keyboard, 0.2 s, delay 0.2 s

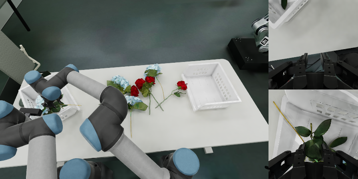R -539 878 492, 0 100 -1, -59 -1 -80, 30. L -482 745 233, 0 100 -1, 100 0 -7, 30. Camera 976, -2 82 57, 100 2 0

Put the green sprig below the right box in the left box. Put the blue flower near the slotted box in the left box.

R> x30
